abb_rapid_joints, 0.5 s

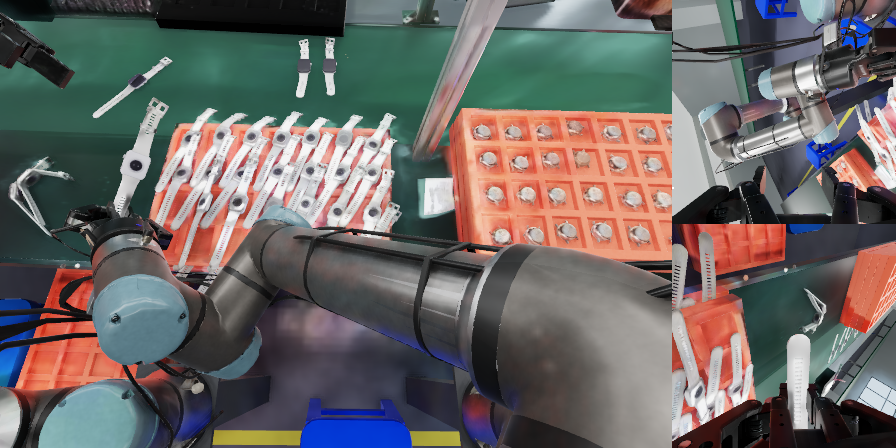R joints 150 -67 111 -189 -105 69, 303 349 212, 63 56 -54, -1 70 72, 21. L joints 97 -81 71 -19 -137 90, 342 288 466, -50 -80 -33, 48 6 -87, 59. Camera 75 -5 710, 39 1 -92, 1 -100 -1
T_ROB_R: MoveAbsJ [150.2,-67.2,110.8,-189.2,-105.1,68.7], vmax, fine, tool0;
T_ROB_R: g_MoveTo 21.2;
T_ROB_L: MoveAbsJ [97.4,-81.1,71.4,-18.8,-136.7,90.4], vmax, fine, tool0;
T_ROB_L: g_MoveTo 58.7;

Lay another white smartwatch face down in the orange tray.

T_ROB_R: MoveAbsJ [150.3,-70.8,108.3,-152.2,-106.2,69.1], vmax, fine, tool0;
T_ROB_R: g_MoveTo 0.0;
T_ROB_L: g_MoveTo 58.3;
